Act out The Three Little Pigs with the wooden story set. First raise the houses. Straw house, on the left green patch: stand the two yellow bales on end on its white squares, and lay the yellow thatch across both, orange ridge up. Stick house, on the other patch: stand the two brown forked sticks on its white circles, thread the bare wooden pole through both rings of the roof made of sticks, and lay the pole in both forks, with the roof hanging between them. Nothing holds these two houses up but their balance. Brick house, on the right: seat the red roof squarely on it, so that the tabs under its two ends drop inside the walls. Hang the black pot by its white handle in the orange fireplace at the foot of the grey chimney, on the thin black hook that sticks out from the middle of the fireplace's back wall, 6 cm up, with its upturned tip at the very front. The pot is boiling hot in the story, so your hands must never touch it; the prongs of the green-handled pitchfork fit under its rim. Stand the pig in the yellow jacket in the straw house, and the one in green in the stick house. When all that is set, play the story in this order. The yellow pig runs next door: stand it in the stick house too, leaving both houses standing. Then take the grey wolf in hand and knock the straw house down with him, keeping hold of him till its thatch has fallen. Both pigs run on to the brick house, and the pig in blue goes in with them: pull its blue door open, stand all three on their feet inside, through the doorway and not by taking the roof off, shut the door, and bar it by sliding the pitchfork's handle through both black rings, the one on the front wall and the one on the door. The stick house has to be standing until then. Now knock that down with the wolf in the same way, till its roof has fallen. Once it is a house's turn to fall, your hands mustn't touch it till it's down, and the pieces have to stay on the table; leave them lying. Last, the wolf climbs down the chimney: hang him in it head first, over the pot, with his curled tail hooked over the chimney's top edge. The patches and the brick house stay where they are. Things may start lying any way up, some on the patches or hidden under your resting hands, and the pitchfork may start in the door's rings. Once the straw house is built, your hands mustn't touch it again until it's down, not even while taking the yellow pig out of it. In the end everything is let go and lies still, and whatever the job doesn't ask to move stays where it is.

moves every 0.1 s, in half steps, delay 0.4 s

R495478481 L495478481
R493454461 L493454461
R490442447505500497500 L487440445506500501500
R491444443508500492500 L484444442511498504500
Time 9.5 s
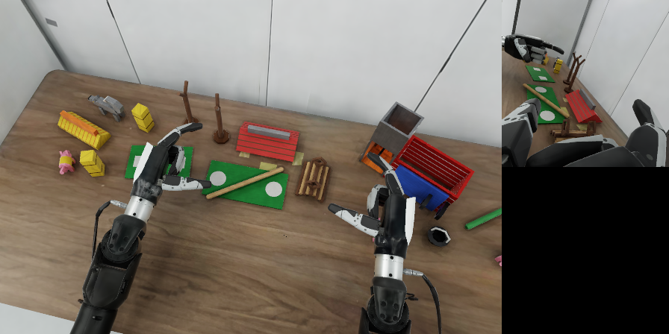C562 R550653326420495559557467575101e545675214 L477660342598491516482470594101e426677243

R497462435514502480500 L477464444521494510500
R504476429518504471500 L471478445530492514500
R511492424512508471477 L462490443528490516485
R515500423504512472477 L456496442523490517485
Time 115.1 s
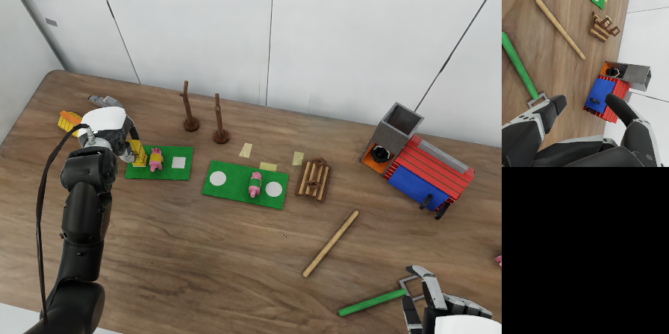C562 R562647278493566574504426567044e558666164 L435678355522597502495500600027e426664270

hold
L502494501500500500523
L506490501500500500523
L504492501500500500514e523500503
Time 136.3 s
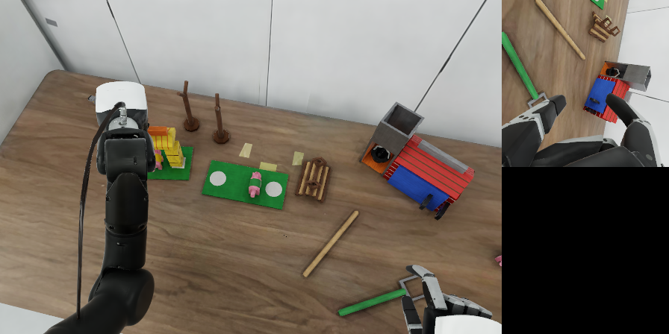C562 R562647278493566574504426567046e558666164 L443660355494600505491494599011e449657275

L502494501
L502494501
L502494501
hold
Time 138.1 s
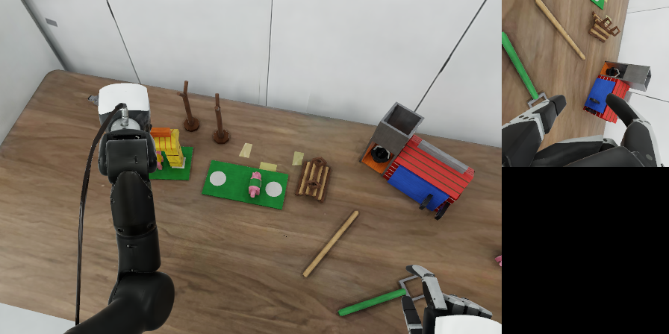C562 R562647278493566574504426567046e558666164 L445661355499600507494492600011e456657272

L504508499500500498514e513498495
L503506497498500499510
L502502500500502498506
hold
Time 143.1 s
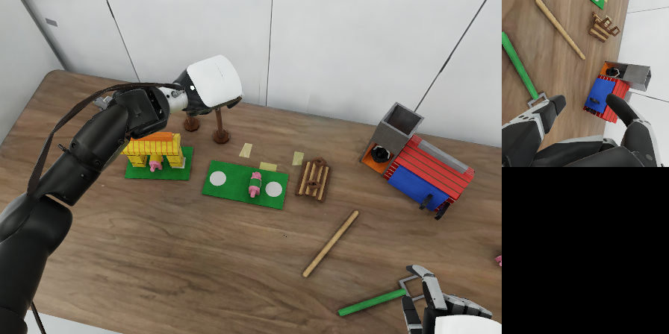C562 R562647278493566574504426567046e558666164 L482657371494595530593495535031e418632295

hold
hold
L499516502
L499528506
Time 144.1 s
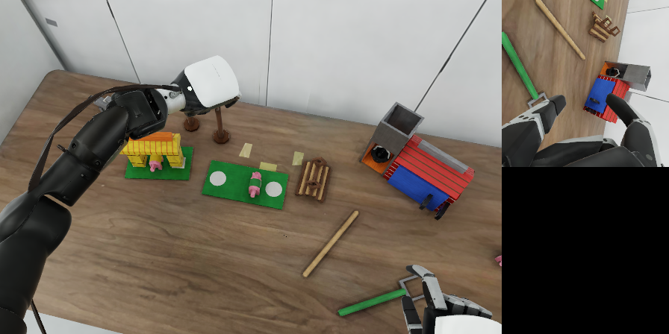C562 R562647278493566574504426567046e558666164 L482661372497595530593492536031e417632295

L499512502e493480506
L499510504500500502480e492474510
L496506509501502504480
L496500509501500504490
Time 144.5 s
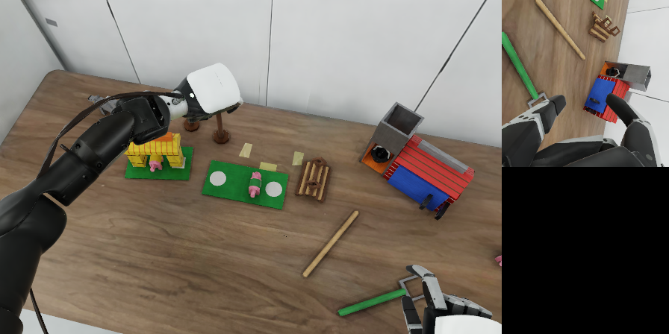C562 R562647278493566574504426567046e558666164 L481664372496595530594493535031e416629296

L497502505
L500504500500500502485
L500504500500502500485e496480507
L500504500500502500492e494480508
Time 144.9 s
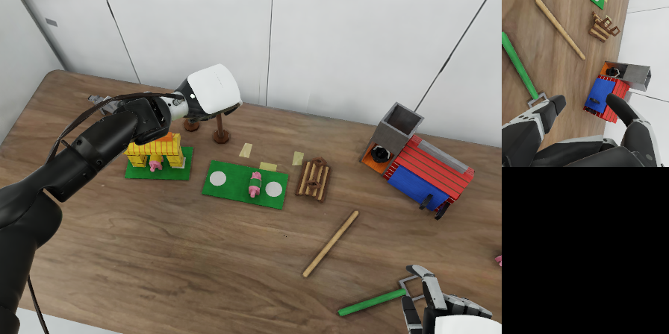C562 R562647278493566574504426567046e558666164 L481665374495595530593493535016e416627297

L494506501501500506492
L494502501501500504492
hold
hold
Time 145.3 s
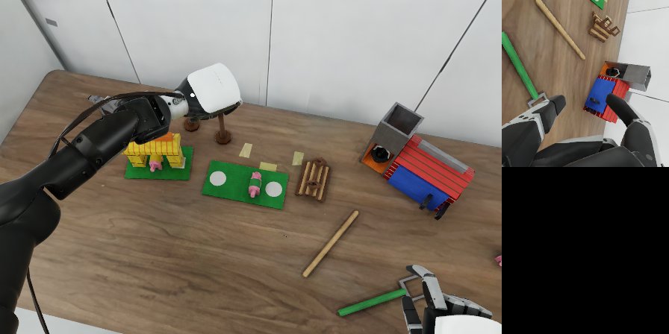C562 R562647278493566574504426567046e558666164 L482666374497595530594493534012e416625298

hold
hold
hold
L500480500
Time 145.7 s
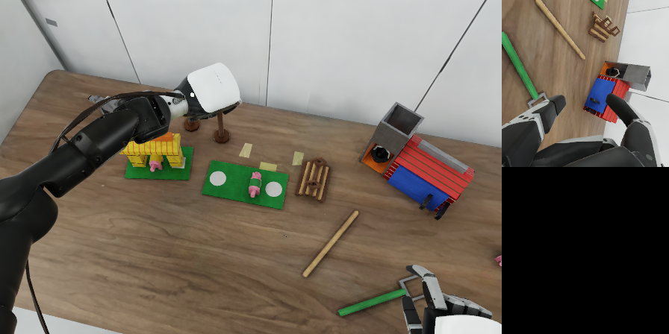C562 R562647278493566574504426567046e558666164 L482665374496595531594493534012e415624298

L502460500
L509448496505498497493
L519446492511498493493
L539460474510500483493e483500496
L554474459509502477493e486518491
L555488452507504478493
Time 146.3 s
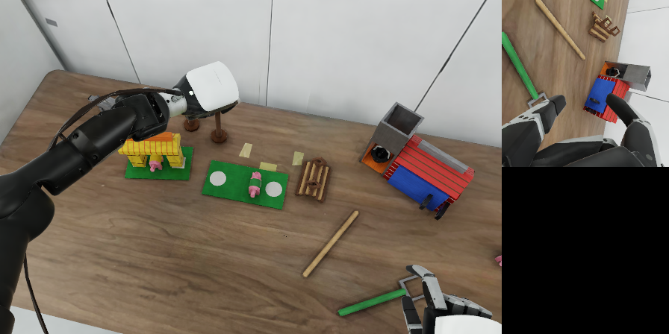C562 R562647278493566574504426567046e558666164 L481662373494595531594495535012e414623298

L555498446501506477493
L557500446497508478493
L563498444497508476493
L546496461496506482493
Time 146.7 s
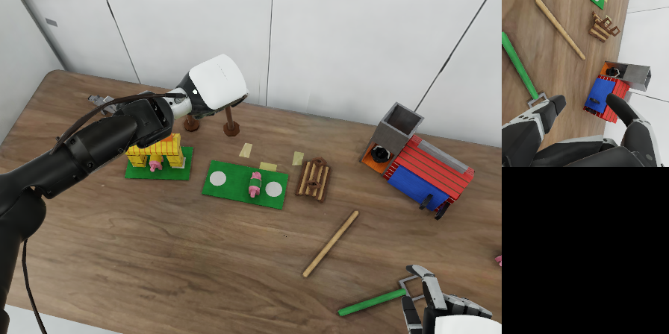C562 R562647278493566574504426567046e558666164 L490655367506593537592480534012e412625297

L543500457493508487493
L546500450493510489493
L554500442493512489493
L541500458494510491493
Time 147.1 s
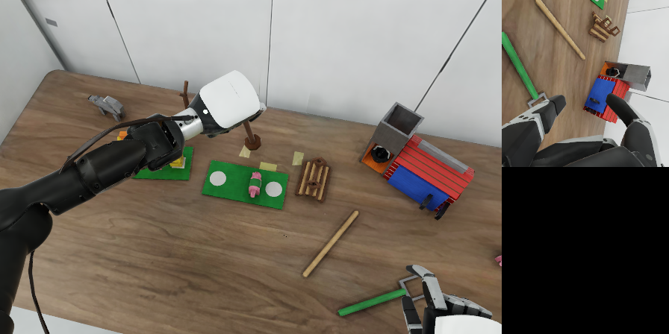C562 R562647278493566574504426567046e558666164 L499656359518592536591471530012e412630295

L532506460495512503493
L525510459494514512493
L527508459495514513493
L525500467498512511493
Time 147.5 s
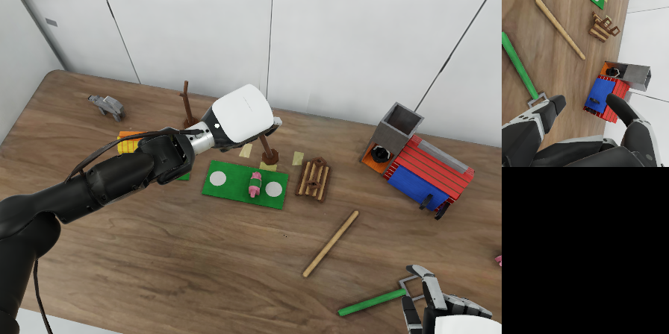C562 R562647278493566574504426567046e558666164 L507656350525592530591467524012e414632295

L520502473501512512493
L515504476503512514493
L512504481503510514493
L513502485503508512493
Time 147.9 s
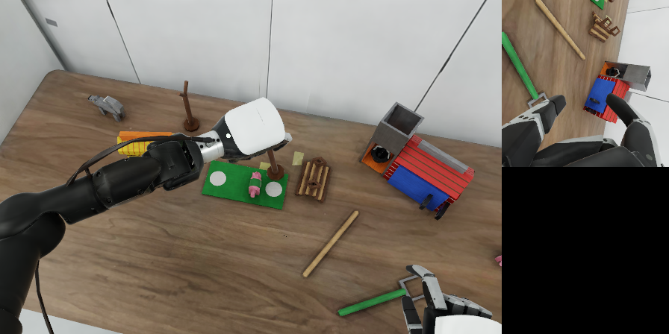C562 R562647278493566574504426567046e558666164 L510658344519595526595476519012e416631295

L511500487504508509493
L510504489507508511493
L508508490508510515493
L510506489508508515493
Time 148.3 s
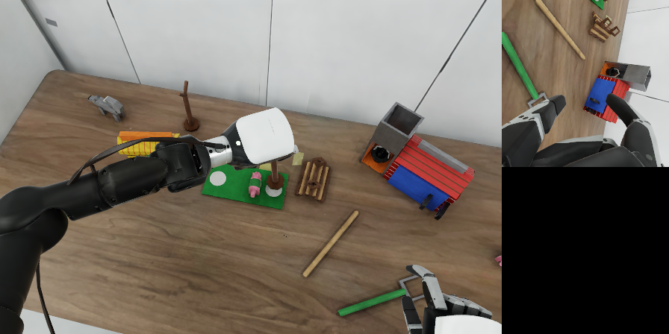C562 R562647278493566574504426567046e558666164 L511660341512596526598484513012e418629297

L509500494504504507493
L506494499
L504494499
L504496499
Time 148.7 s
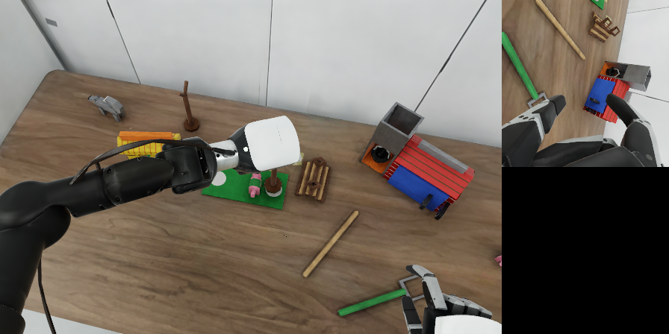C562 R562647278493566574504426567046e558666164 L512662339505595530599493508012e419627298

L504496499
L504498499
hold
hold
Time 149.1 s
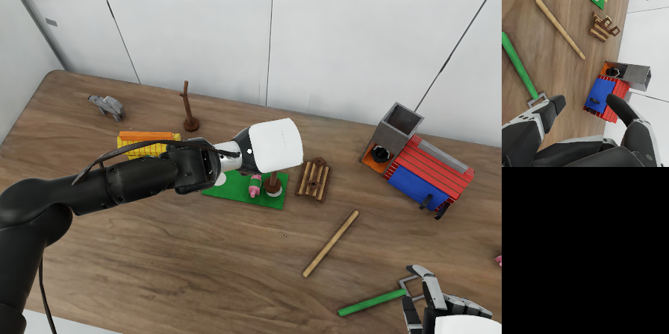C562 R562647278493566574504426567046e558666164 L512662339504595531600493507012e420626298

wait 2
L500506498501500498493
L500512498
L500512498
L498512499501500496493
L498512500
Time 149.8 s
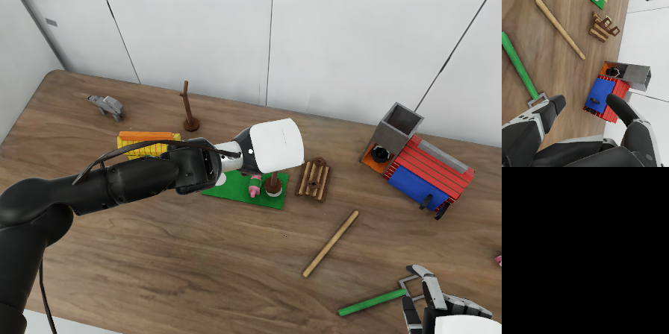C562 R562647278493566574504426567046e558666164 L513662339504595531600493507012e420627298

L496514501501498496493
L496512501
L498508500501500498514
L498504500502500500509
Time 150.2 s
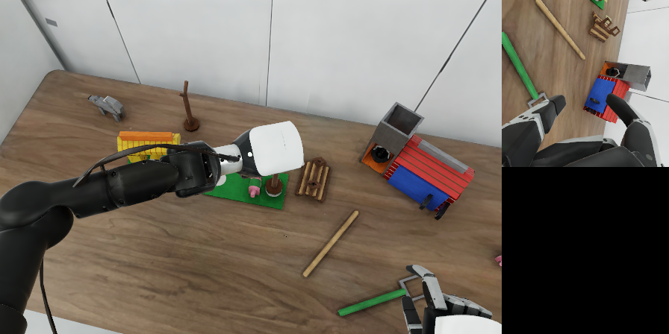C562 R562647278493566574504426567046e558666164 L513663338507595532599491506012e420628297

L498502500500500500505
L496502501
L498502500
hold
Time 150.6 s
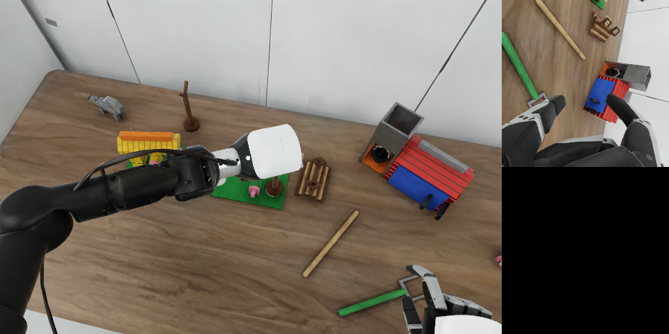C562 R562647278493566574504426567046e558666164 L513664338508594532599490506012e420629297

L497500497500500500522
L496498493500500500522
L499498494500500500514
L496500499500498500505
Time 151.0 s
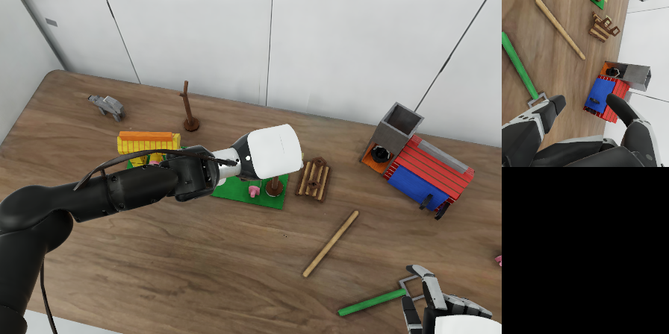C562 R562647278493566574504426567046e558666164 L513664338508594532599490506012e419630297

L496502501
hold
hold
hold
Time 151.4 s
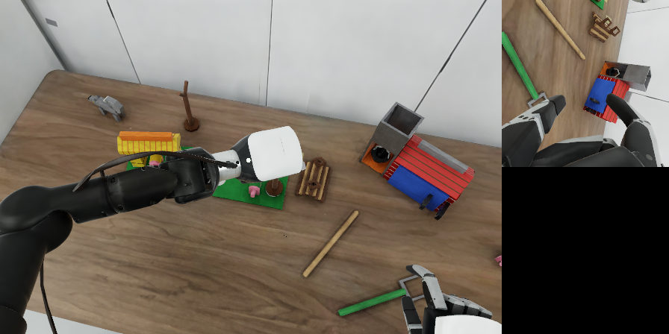C562 R562647278493566574504426567046e558666164 L513664337509594532599489505030e419630297

hold
L499476502
L499452502
L502438501499500496500
L505432505498500492500
L503450503492498483500
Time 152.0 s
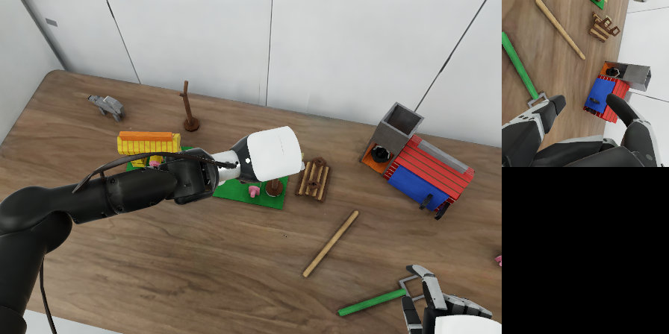C562 R562647278493566574504426567046e558666164 L512664337507595532599490506030e419629297

L499464506486494475500
L492472510481492470500
L487476513480490468500
L468476528480486468500
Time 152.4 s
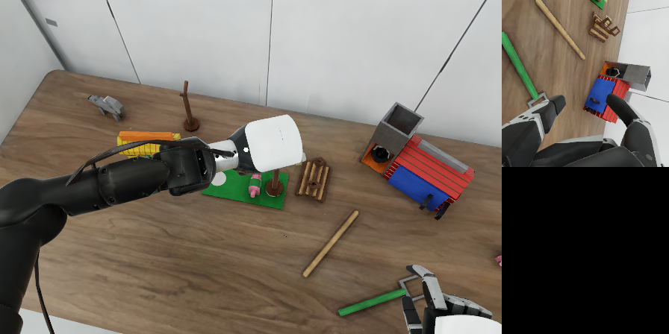C562 R562647278493566574504426567046e558666164 L513654337511595529599486508030e417627298

L452480540480484468500
L438496549488484484500
L432510551496486501500
L435512546500488508500
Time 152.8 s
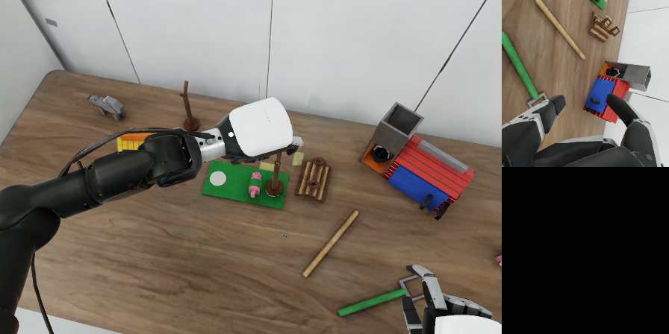C562 R562647278493566574504426567046e558666164 L511649338530594518593467516030e413629296

L460504530501494504500
L460508532504494507500
L453514536505494513500
L442518542506492517500
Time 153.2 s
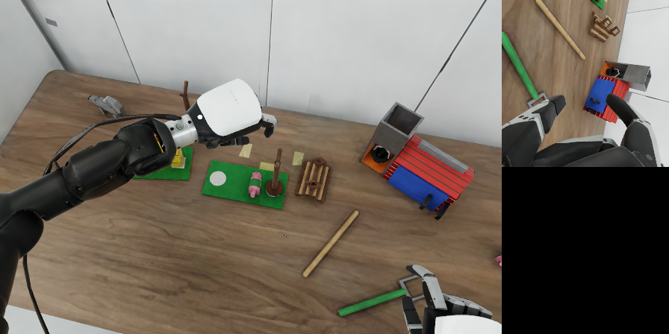C562 R562647278493566574504426567046e558666164 L499649348532593517589464527030e407630294

L458510532505494513500
L460512532505494513500
L453516536506494517500
L444520542506492519500
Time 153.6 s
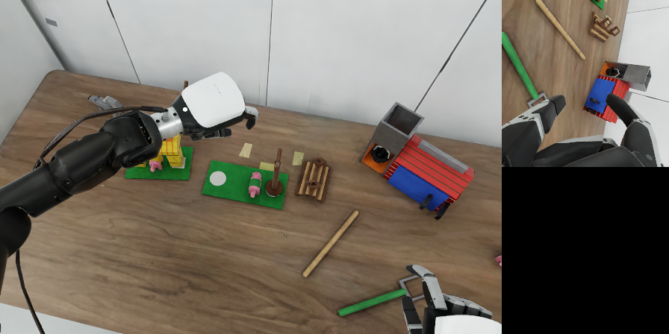C562 R562647278493566574504426567046e558666164 L490652354525595521590470530030e404628293

L460512530505494513500
L460512530505494513500
L458516532505494513500
L457518535503492514500
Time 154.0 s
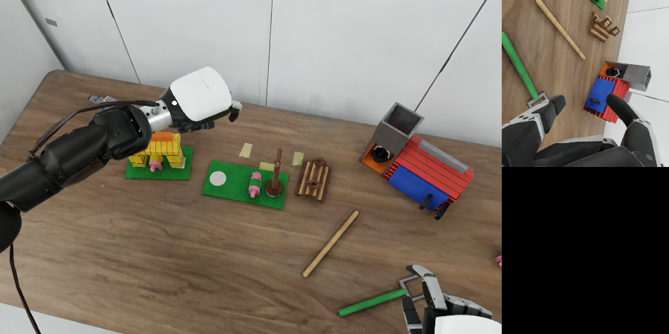C562 R562647278493566574504426567046e558666164 L481655361513596525592478534030e402625294

L462514531503494512500e497478505
L479506517503498505500e497480507
L485502516503498503500
L488504517502496501500
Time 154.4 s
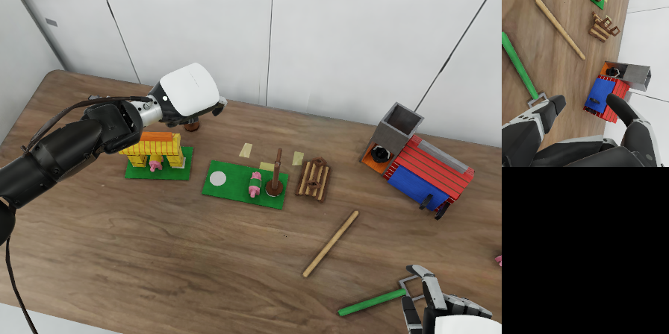C562 R562647278493566574504426567046e558666164 L473659367503596528591486538030e400623294

L488506517
L491506514502496500500
L491506512
L494506510502498500500
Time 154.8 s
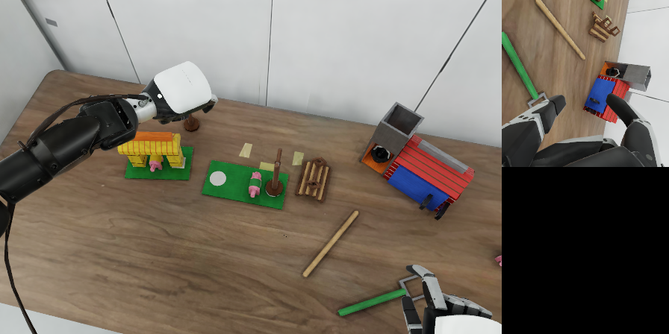C562 R562647278493566574504426567046e558666164 L468661370499596529591489540030e400621294

L494506510
L496508507500498502500e503490503
L497506505e501488504
hold
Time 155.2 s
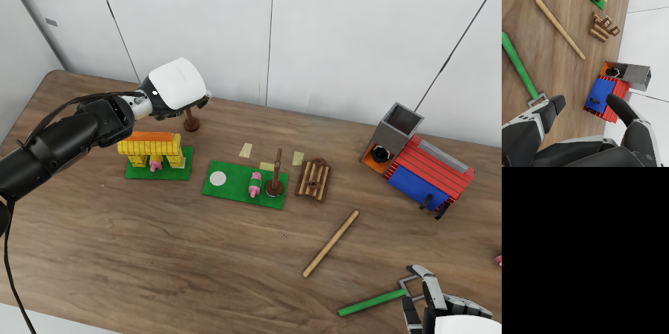C562 R562647278493566574504426567046e558666164 L465661373498595531590488543030e400621295

L505494503
L505494503
L504496501
L502496500
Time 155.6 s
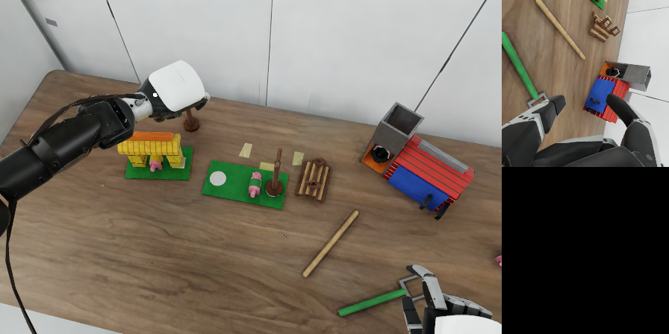C562 R562647278493566574504426567046e558666164 L465663373496595531590490543030e400620295

L502498500
hold
hold
L495504515500498498500
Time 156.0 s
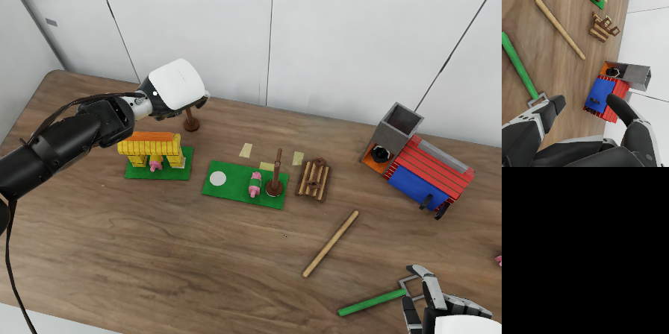C562 R562647278493566574504426567047e558666164 L465663374496595531590489543030e401620295

L492508527500494498500
L489510525500494500500
L496510517500496500500
L497508515
L495508515500498502500
L495506515500498502500
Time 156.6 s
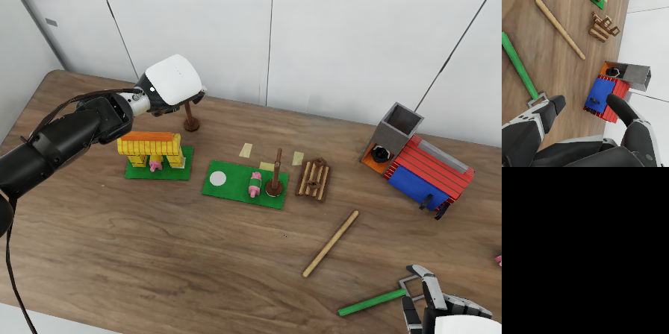C562 R562647278493566574504426567047e558666164 L463663378496595531588488547030e402620296

L497506513500498502500
L498506511500498500481
L498508509498500500481e510488506
L499506504499502502491e508486506
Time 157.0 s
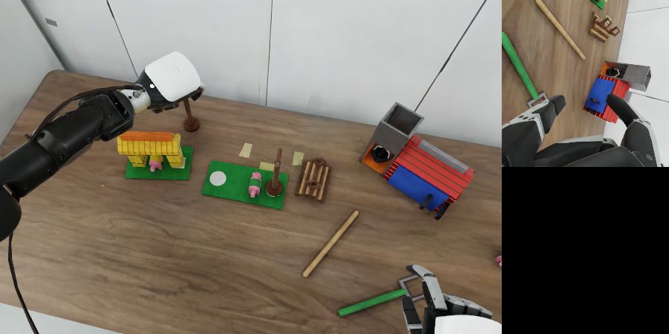C562 R562647278493566574504426567047e558666164 L462665381496595531587488548030e405620297

L497504505
L500502502500502502485
L500504502500500500485
L502504500500500500493
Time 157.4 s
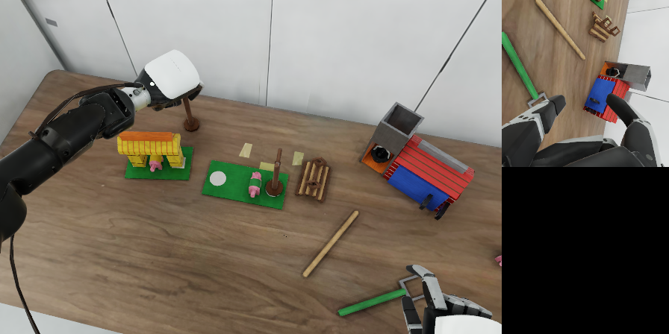C562 R562647278493566574504426567047e558666164 L461666383496595531586488549016e406620297

L501504498500500500493
L501504498500502500493
hold
hold
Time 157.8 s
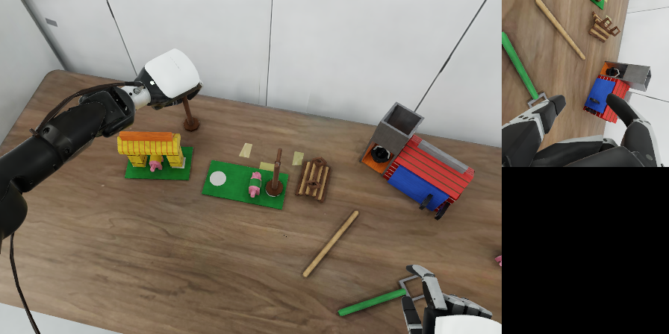C562 R562647278493566574504426567047e558666164 L461666383495595531586488549011e407619298

hold
hold
L500480498
L500458500
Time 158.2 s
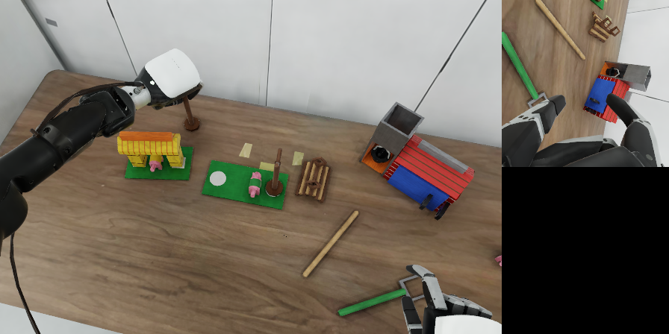C562 R562647278493566574504426567047e558666164 L461665383496595531587488549011e407619298

L506450490504496499493
L507442486510492498493
L522462460507494494493
L531482437502498491494
L532498427498500492494
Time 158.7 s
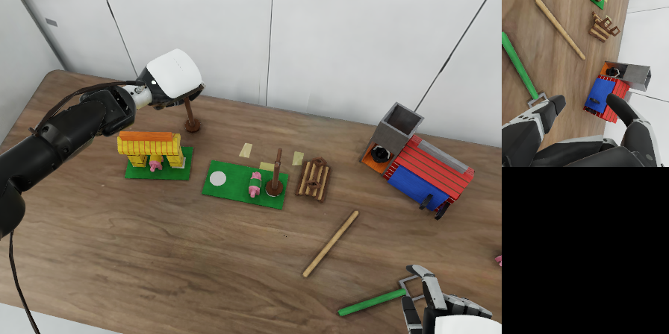C562 R562647278493566574504426567047e558666164 L462662382495595531587489549011e405618297

L530506425494500493494
L530504427492502494494
L532504427490502494494
L521502450493502496494e495530487
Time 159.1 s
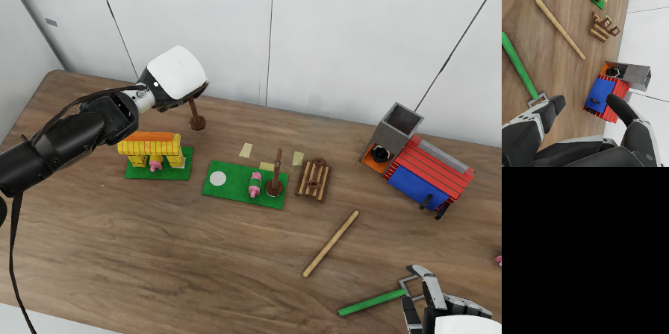C562 R562647278493566574504426567047e558666164 L468656373498594534585483551011e400618295

L520504454e499540486
L520508452495498497494
L527512447493500497494
L526508453
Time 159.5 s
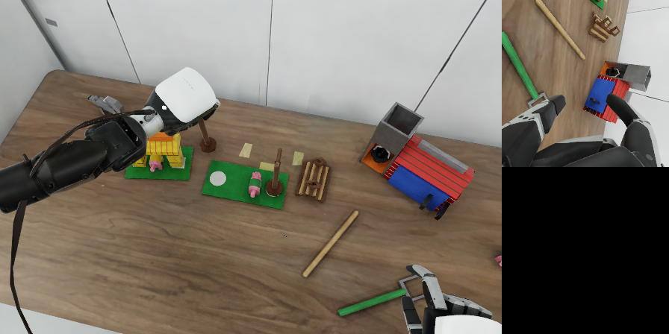C562 R562647278493566574504426567047e558666164 L473657360501595530585483550011e397622293

L519506465e511544485
L511504477e510550483
L510512479498500500494
L506514482499500504494
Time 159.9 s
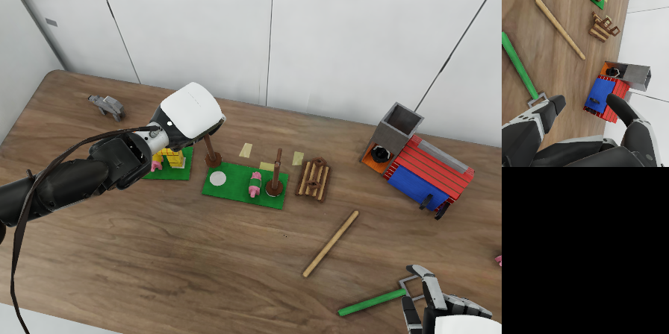C562 R562647278493566574504426567047e558666164 L477658352501596529584484551011e398628291

L506510482501500506494
L507506486503498505494e517540486
L507508484503498505494e520548481
L510514479
